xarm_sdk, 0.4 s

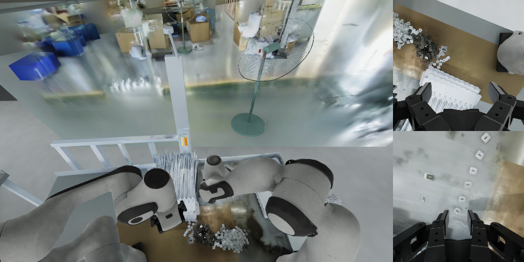R 371 -14 68, 0 1 -100, -94 -35 0, 30. L 128 168 314, -2 2 -100, -45 89 3, 85. Camera -113 26 1083, 70 5 -71, 4 -100 -3
right.set_servo_cartesian([371.1, -14.5, 68.1, -179.8, 0.3, -69.3])
right.set_gripper_position(297)
left.set_servo_cartesian([127.7, 168.0, 314.2, 178.5, -0.5, -153.2])
left.set_gripper_position(850)

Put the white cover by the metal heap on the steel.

right.set_servo_cartesian([361.6, -36.2, 121.9, -179.9, 0.0, -69.4])
right.set_gripper_position(296)
left.set_servo_cartesian([127.9, 168.2, 314.1, 178.5, -0.5, -153.2])
